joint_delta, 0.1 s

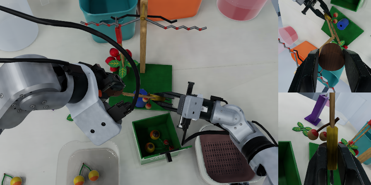R joints -52 -68 64 21 53 -43 39, 337 -100 140, 40 91 -13, 82 -29 49, 12. L joints -126 60 -73 2 -24 -10 -73, 282 -5 303, 33 -46 -82, -24 80 -55, 32. Camera 80 -32 682, 45 -4 -89, -9 -100 0

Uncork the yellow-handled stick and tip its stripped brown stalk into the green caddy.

R499498499499497498498488 L499500498500499499501481
